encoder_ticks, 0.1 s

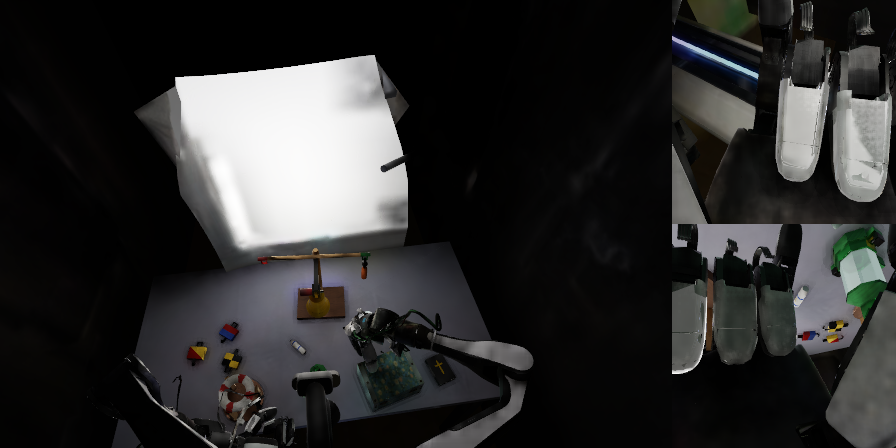R joints -10 -56 44 -20 -52 -29, 308 -131 114, -60 33 -72, -80 -26 55, 64, tips 42 112 68, 44 23 76, 27 72 3, 40 72 -13, 54 69 -27. L joints 89 -52 38 -128 55 -26, 184 124 76, 60 -38 -70, -53 -85 1, 38, tips 30 -95 68, 27 -31 71, 28 -67 7, 43 -64 -4, 59 -60 -15. Camera -71 -33 1175, 65 -4 -76, -9 -100 -3
1932,1407,2544,1823,1453,1716,64,42,112,68,44,23,76,27,72,3,40,72,-13,54,69,-27,3061,1455,2485,588,2678,1747,38,30,-95,68,27,-31,71,28,-67,7,43,-64,-4,59,-60,-15

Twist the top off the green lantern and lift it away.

1898,1511,2520,1912,1601,1650,67,42,112,68,44,24,76,27,72,3,40,72,-13,54,69,-27,3061,1455,2485,588,2678,1747,36,30,-95,68,27,-31,70,28,-67,7,43,-64,-4,59,-60,-15
